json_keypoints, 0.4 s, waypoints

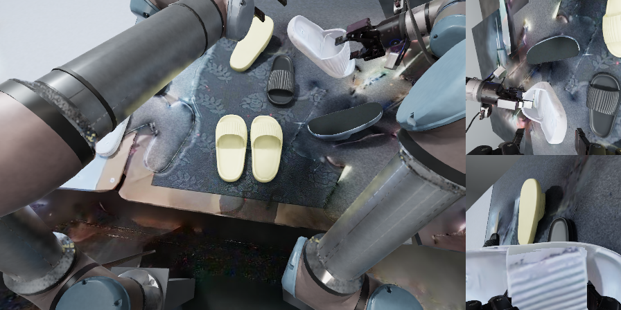R 707 -308 218, 29 67 -68, 1 -71 -70, 76. L 651 -65 385, 22 -72 -66, 14 69 -71, 60. Camera 67 13 760, 44 2 -90, 2 -100 -1
{"right": {"points": [672.6, -389.0, 299.6, 707.1, -274.0, 251.8, 707.6, -342.2, 184.3]}, "left": {"points": [625.6, 21.5, 464.8, 656.9, -37.0, 357.1, 645.9, -92.4, 413.7]}}

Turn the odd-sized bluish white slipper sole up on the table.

{"right": {"points": [691.5, -362.8, 316.9, 696.2, -247.9, 272.4, 709.9, -280.1, 227.3]}, "left": {"points": [625.7, 19.7, 465.7, 657.1, -38.6, 357.8, 646.0, -94.4, 414.7]}}
